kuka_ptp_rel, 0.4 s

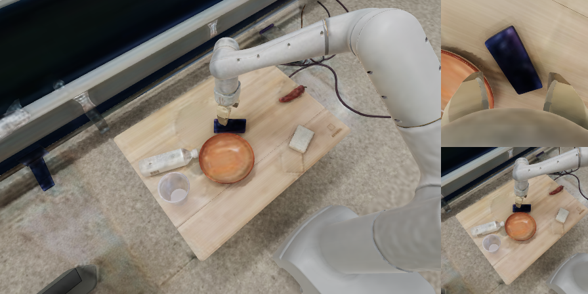R joints 11 56 38 64 -29 75 -156, 644 32 91, -8 1 -100, 36 -93 -4, 89. Camera 241 413 900, 35 -29 -89, -64 -77 0

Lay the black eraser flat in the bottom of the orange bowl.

PTP_REL {A1 -0.46, A2 -0.05, A3 0.75, A4 1.51, A5 -1.66, A6 -1.45, A7 -4.51}
GRIP(73.4)
